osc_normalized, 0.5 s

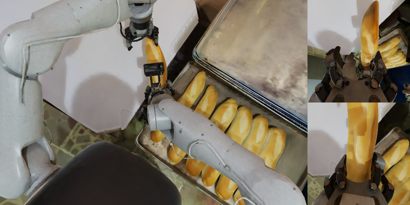R 429 117 118, 48 41 -78, 66 -75 1, 74. L 515 243 195, -10 -7 -99, 61 -79 0, 91. Camera 208 -10 890, 20 13 -97, 56 -83 0

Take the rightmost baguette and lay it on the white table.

[0.068, 0.340, -0.004, 0.001, 0.013, -0.047, -0.14, 0.000, 0.003, 0.001, 0.001, 0.001, 0.001, -0.53]
